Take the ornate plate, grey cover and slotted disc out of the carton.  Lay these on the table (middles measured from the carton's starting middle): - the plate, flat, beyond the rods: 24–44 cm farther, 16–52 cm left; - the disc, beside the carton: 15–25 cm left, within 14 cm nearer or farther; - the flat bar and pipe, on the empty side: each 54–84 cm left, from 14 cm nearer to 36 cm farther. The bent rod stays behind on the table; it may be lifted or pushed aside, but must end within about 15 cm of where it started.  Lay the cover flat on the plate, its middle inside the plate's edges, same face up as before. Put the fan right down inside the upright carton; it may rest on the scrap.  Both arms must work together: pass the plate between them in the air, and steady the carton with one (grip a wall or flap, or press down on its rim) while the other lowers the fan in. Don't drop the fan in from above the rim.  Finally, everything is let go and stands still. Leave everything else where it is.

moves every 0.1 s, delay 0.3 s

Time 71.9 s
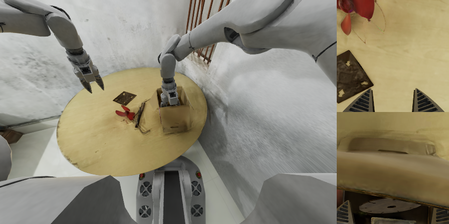C550 R506629357508599492403506474115e559512324 L385593377474595515423489438058e393492285 E500550

R500505498
R500503499
hold
hold
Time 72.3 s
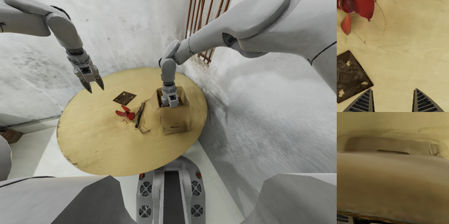C550 R507632357508599491403505475115e559514324 L385593377474595515423489438058e393492285 E500550

hold
R500499500500500500494
R500499500500500500494
R500499499500500500488
R500500499500500500488
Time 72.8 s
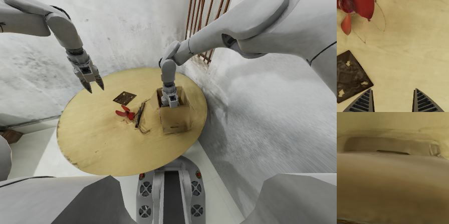C550 R507633357508599491403505475114e559514324 L385593377474595515423489438058e393492285 E500550

R500500499500500500488
R500499499500500500494
R500499499500500500494
R500500499500500500494
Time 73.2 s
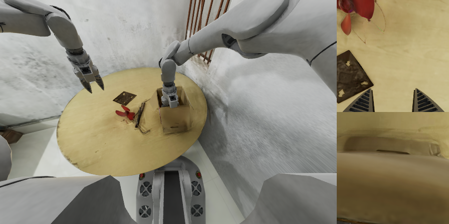C550 R507633357508599491403505475104e559514324 L385593377474595515423489438058e393492285 E500550

R500500499500500500504
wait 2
R500496501
R500493502
R499480506
R498469509501500500500
R496451511505501502500
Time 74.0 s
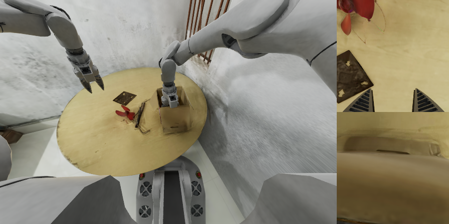C550 R507632357508599491403505475104e559512324 L385593377474595515423489438058e393492285 E500550

R496438511508502504500
R496429513509503505500
R496428514509503505500e526455485
R492430512510502505500e524460483
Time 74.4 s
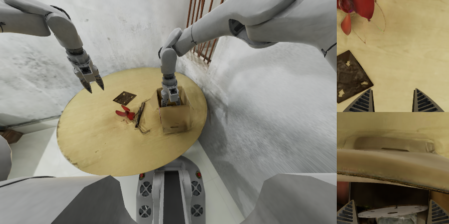C550 R507616360506600496403505476103e562503322 L385593377474595515423489438058e393492285 E500550

R489434509511502505500
R467455498512499505500
R447475489513497504500
R438492482512495503500
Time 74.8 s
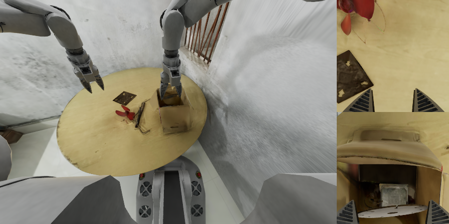C550 R503591365499600509402501479103e568486317 L385593377474595515423489438058e393492285 E500550

R438499481512495503500e472493495
R438503480512494502500e469499498
R440506479511495502500
R448523480512496502500
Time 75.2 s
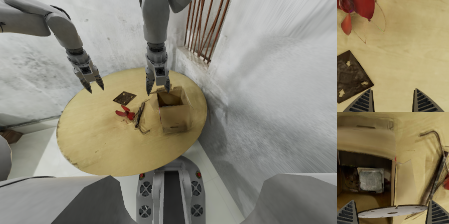C550 R480585359492596526403499474103e561477312 L385593377474595515423489438058e393492285 E500550

R455538483514496503500
R474553487513497503500e472525506
R491563490511498503500e479538514
R502569490508500503500
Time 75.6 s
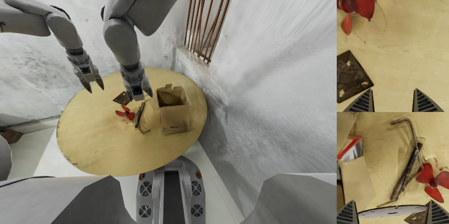C550 R461590353487591539405499470103e550479311 L385593377474595515423489438058e393492285 E500550

R504569490507500502500
R512565493505499501500e492553515
R520563495e507556518
R523556494
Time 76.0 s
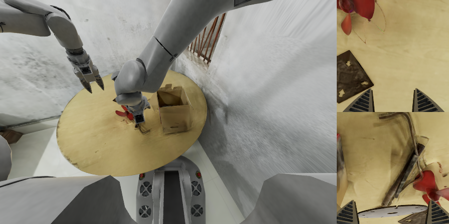C550 R457614352482582554405500468103e541491314 L385593377474595515423489438058e393492285 E500550

R515544495
R503528497e508532506
R500518498e510530506
R502513497
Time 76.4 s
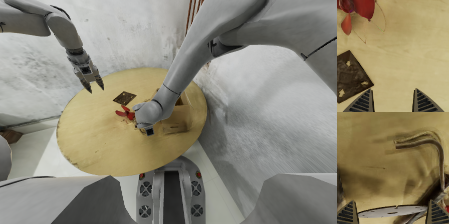C550 R464637352481581556406501467103e540509319 L385593377474595515423489438058e393492285 E500550

R502508497
R502504499500501500514
R501501500500501500510e506508502
R501500500500500500506e506507502
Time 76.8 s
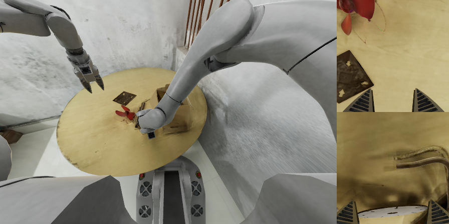C550 R464644352480581556406500467103e542518321 L385593377474595515423489438058e393492285 E500550

R502501499
R501501498
R501501497
R501501498
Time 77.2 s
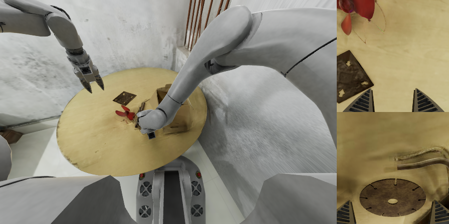C550 R464644352480580556405499468112e544520321 L385593377474595515423489438058e393492285 E500550

R501500498
R501500498
R501500498
R501500498
R501500498
R500500499
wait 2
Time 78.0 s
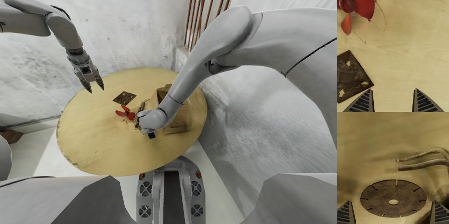C550 R465644352480581556405500467112e544520321 L385593377474595515423489438058e393492285 E500550

R500495500
R500491500
R499480499500501500495
R497470499500501499495e512491503 Le505489500
R488457499500500499488e509487502 Le507486501
R481450498499501500488 L502491506
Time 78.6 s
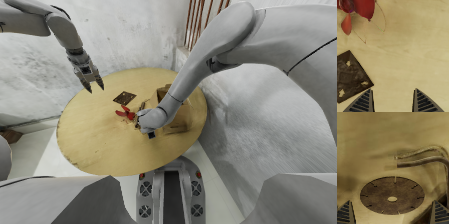C550 R464642351480581556406499467111e544518322 L385593377474595515423489438058e393492285 E500550

R486443502496501498488 L502493505
R495440508492500496488
R504437516489501496488 L508500500500501499500e508486501
R509437518487501496488 L515500500e511483503
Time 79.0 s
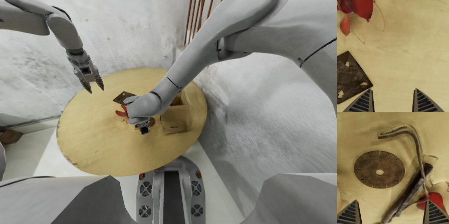C550 R458624349480582554406499467093e547512322 L385593377473595515422488438058e395488286 E500550

R516439519487501496488 L533490506502504499507
R521442520487501496488 L548494504500506498506
R537461521489503499488e527478496 L558498501499507498509e519484510
R551479521492504502488e543482496 L562499501498507498507e524482513
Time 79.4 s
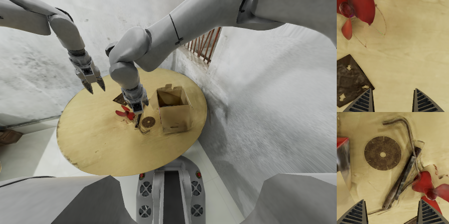C550 R459600353486591539406500467073e553500321 L389594376474595515421488439059e398485287 E500550

R559490521494504504488 L565496502499507498509
R560496518494504505488 L566497502499508498506
R562500518495505504492 L565500499498508498509
R561500518495505504500 L565501499498508497507e535485515
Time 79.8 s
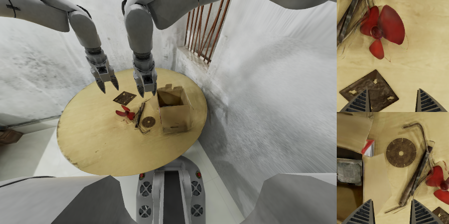C550 R474588361488596526405496470052e565493320 L411593377479597515416490447069e404479291 E500550

R561500517495504504500 L565501499498507497509e538485515
R561501518495505505500 L563497501499508499506
R561502518495505505500 L564498501499508498509
R562502518495505504500 L564501499498507498507
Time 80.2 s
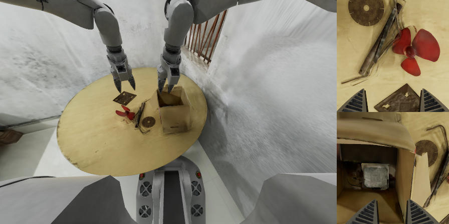C550 R498588368484597520404489476042e585495317 L438593377485598515410493456078e415475297 E500550

R562502517495505504500 L564501500498507498509e542497514
R561502517495505504500 L563502500498507498506e544499513
R556503515495504504495e514523496 L564501499498508498509
R552504514495504504495e508523500 L566501498498508497507
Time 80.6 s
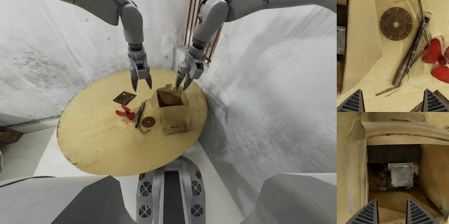C550 R522588376480597515403483482042e599500313 L463591378489598514406495466088e429473303 E500550

R538506509496503503500 L559502497498507498508
R523503505498502502500 L553502497498507499505
R508500502 L538502497498505499505e534505503
R503500501 L525503497499503499500e527502499
